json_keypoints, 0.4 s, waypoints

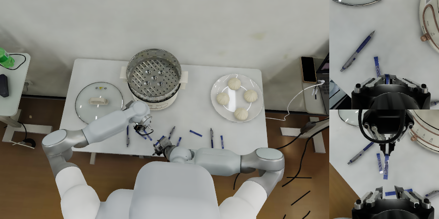R 361 40 68, 40 41 -82, 72 -69 1, 27. L 431 117 58, 0 1 -100, 72 -69 -1, 9. Camera 59 -9 1381, 35 1 -93, 7 -100 1
{"right": {"points": [313.1, -8.6, 166.8, 344.2, 56.8, 68.2, 378.2, 24.0, 68.5]}, "left": {"points": [431.8, 115.9, 178.2, 441.9, 106.4, 58.1, 420.7, 126.8, 58.3]}}

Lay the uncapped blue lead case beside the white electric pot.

{"right": {"points": [312.2, -9.4, 164.9, 343.4, 55.7, 66.2, 376.9, 23.1, 66.4]}, "left": {"points": [433.1, 114.7, 179.4, 440.3, 108.5, 59.4, 426.0, 122.4, 59.5]}}
